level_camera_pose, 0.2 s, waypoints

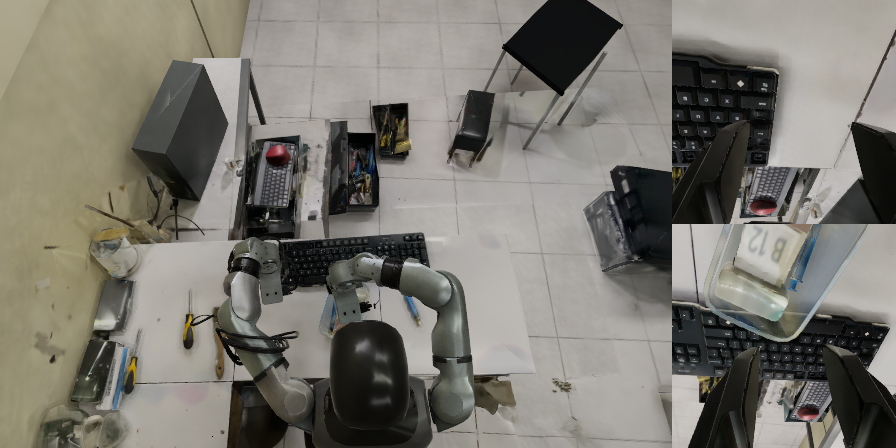R -6 926 241, -4 100 9, -98 -2 -19, 36. L -190 988 290, -12 99 2, -98 -12 -18, 59. Camera 1096, -2 91 40, 100 2 0
R499732310496600509402498481036 L453747322488599502402488482059

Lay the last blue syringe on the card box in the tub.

R510738316495599513403498477036 L453747323487599502402488482058
